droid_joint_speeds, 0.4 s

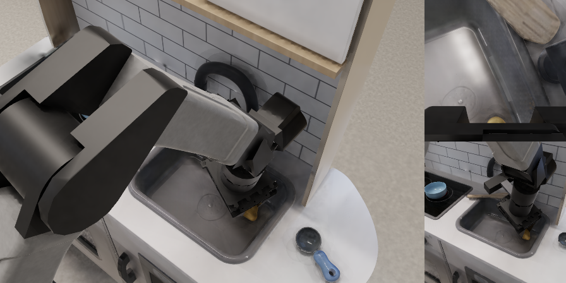R joints -7 126 75 -24 -16 -72, 423 -45 19, 27 24 -93, 90 -41 15, 23. Camera 101 -221 677, 48 37 -80, 62 -79 0

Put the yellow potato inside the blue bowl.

[0.09, -0.36, -0.01, -0.24, -0.05, 0.24, 1.00]
